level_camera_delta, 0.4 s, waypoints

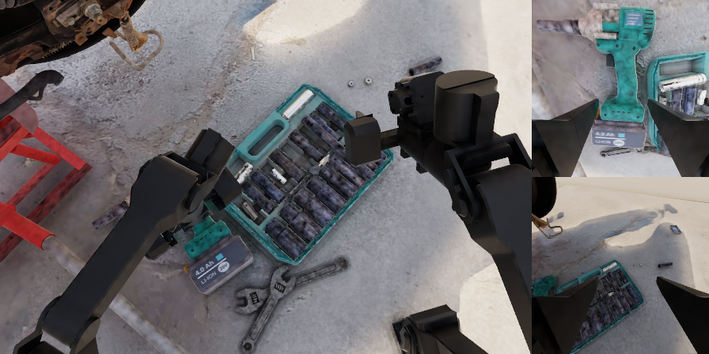R 181 566 273, -22 66 72, 96 2 27, 86. L -136 736 142, -10 99 4, 78 5 63, 70. Camera 850, 0 96 29, 100 0 0

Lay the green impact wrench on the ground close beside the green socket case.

R500500500500500500501 L501491500504500502501
